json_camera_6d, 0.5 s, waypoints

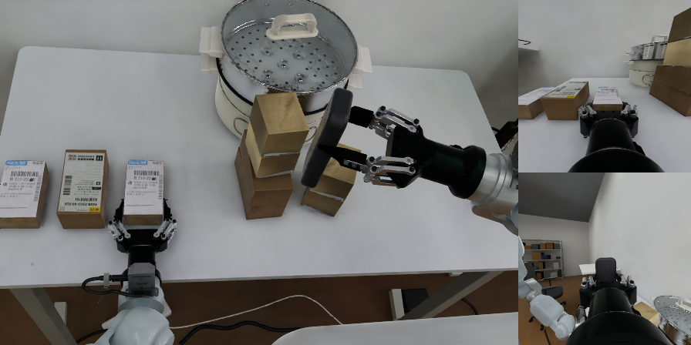R 90 -55 628, -96 -30 0, 24 -79 56, 62. L -231 60 991, -14 -70 71, 98 -1 19, 74. Camera 915, 16 -53 -83
{"right": {"position": [0.090, -0.055, 0.628], "rotation": [0.166, -0.530, -0.831, 0.244, -0.795, 0.556], "gripper": 0.062}, "left": {"position": [-0.231, 0.060, 0.991], "rotation": [0.125, -0.719, -0.684, 0.982, -0.006, 0.187], "gripper": 0.074}}

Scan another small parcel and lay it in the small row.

{"right": {"position": [0.090, -0.055, 0.629], "rotation": [0.167, -0.531, -0.831, 0.244, -0.794, 0.557], "gripper": 0.022}, "left": {"position": [-0.232, 0.068, 0.995], "rotation": [0.125, -0.730, -0.672, 0.982, -0.005, 0.188], "gripper": 0.071}}
